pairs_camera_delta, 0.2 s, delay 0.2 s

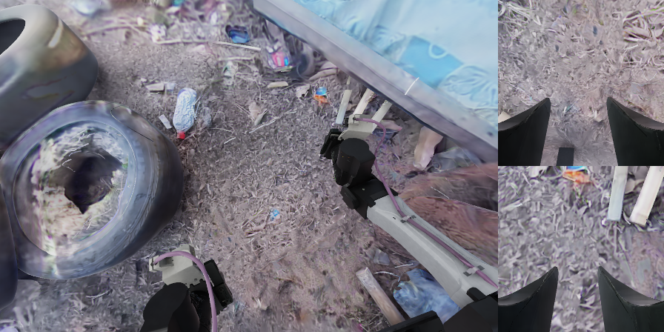R 281 -93 600, 16 -79 60, 99 13 -9, 39. L -97 278 436, -14 -17 98, 91 -41 5, 57. Camera 719, -5 -21 -98

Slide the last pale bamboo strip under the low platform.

R: position x=-3 y=+0 z=-3 rotation rx=+0.2 ry=-0.3 rz=-0.2 grip=+1 | L: position x=+0 y=+0 z=+0 rotation rx=+0.0 ry=+0.0 rz=-0.1 grip=+1
